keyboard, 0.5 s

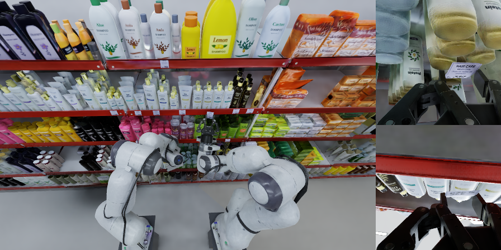R 141 640 637, 12 -71 69, -99 -6 11, 40. L -176 1130 659, -35 74 57, -90 -9 -43, 44. Camera 1276, 1 75 66, 100 -1 0

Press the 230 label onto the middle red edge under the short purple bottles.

R> r1 w1 i1 q1 x12 L> x16
